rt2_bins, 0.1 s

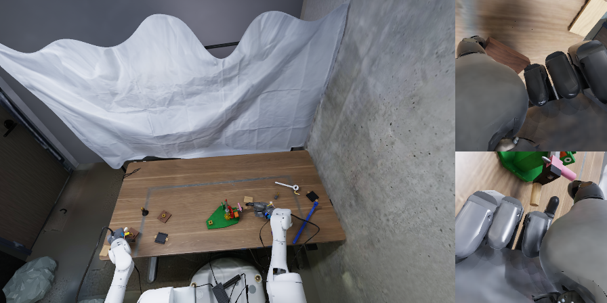R 528 -158 107, 9 98 -17, -33 19 93, 19, tips -67 -151 218, -66 -177 218, -31 -144 124, -10 -148 121, 4 -150 111. L 383 565 48, -2 -1 -100, 50 87 -2, 63, tips -60 126 229, -59 203 230, -23 143 133, -4 147 129, 11 154 118. Camera -90 -40 1311, 67 -1 -75, -6 -100 -3

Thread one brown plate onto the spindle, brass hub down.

0 128 128 128 128 128 128 200 128 128 128 128 128 128 128 128 128 128 128 128 128 128 128 128 129 129 128 128 128 200 128 128 128 128 128 128 128 128 128 128 128 128 128 128 128
